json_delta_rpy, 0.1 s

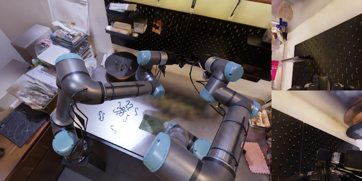R 483 -307 422, 82 32 -48, -36 93 0, 10. L 491 -300 394, 34 -89 -29, 94 35 0, 18. Camera -192 -24 1038, 56 3 -83, 6 -100 0

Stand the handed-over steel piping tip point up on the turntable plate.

{"right": {"grip": 0.03}, "left": {"grip": 0.00}}
